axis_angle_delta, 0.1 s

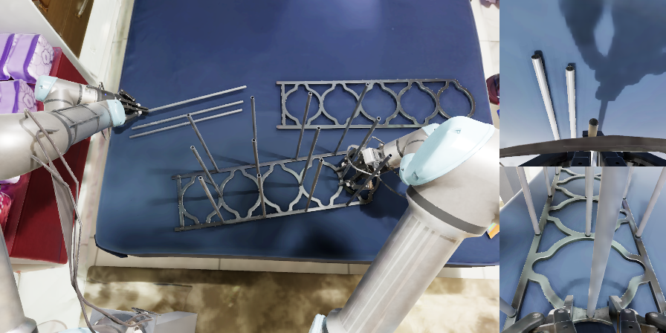R 537 -238 22, -17 65 -74, 97 25 0, 43. L 701 441 53, 21 -68 -71, 93 37 -8, 8. Camera 157 -40 1104, 34 9 -94, 11 -99 -5

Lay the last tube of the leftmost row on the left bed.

right position: 0.0 0.0 0.0; rotation: -0.98 -0.08 0.20 0.1; gripper: 4.2
left position: -0.2 1.2 -2.1; rotation: -0.08 -0.94 -0.32 5.1; gripper: 0.0
